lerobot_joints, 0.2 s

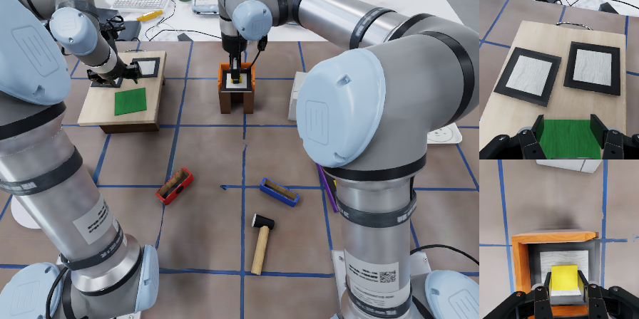R joints 112 -50 64 -105 -91 -248, 658 29 134, 0 0 -100, -100 -1 0, 35. L joints -77 -116 -83 -224 -91 178, 609 383 155, 45 12 -88, 25 -97 0, 62. Camera 4 -2 725, 49 2 -87, 2 -100 -1
{"right_j1.pos": 111.8, "right_j2.pos": -50.3, "right_j3.pos": 64.5, "right_j4.pos": -105.2, "right_j5.pos": -90.8, "right_j6.pos": -248.5, "right_grip.pos": 43, "left_j1.pos": -77.2, "left_j2.pos": -116.0, "left_j3.pos": -82.8, "left_j4.pos": -223.7, "left_j5.pos": -91.1, "left_j6.pos": 178.5, "left_grip.pos": 76}

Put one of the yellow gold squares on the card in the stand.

{"right_j1.pos": 111.8, "right_j2.pos": -50.0, "right_j3.pos": 65.0, "right_j4.pos": -105.9, "right_j5.pos": -90.9, "right_j6.pos": -248.5, "right_grip.pos": 0, "left_j1.pos": -77.2, "left_j2.pos": -116.0, "left_j3.pos": -82.8, "left_j4.pos": -223.7, "left_j5.pos": -91.1, "left_j6.pos": 178.5, "left_grip.pos": 76}
